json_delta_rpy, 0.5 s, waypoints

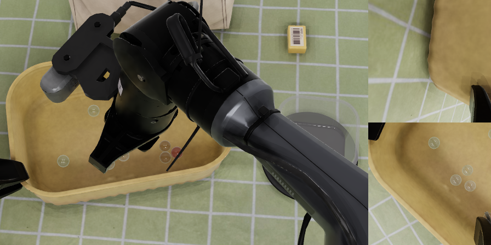R 339 57 100, 6 20 -98, 83 -55 -6, 7. L 299 186 65, 40 -71 -58, 28 -50 82, 13. Camera 14 -15 865, 40 2 -91, 4 -100 -1

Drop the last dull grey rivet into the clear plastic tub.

{"right": {"position": {"x": 14.0, "y": -138.8, "z": -0.7}, "rotation": {"roll": -5.1, "pitch": 1.0, "yaw": -22.0}, "grip": 0.02}, "left": {"position": {"x": -0.1, "y": 0.1, "z": -0.1}, "rotation": {"roll": 0.0, "pitch": 0.0, "yaw": 0.1}, "grip": 0.12}}
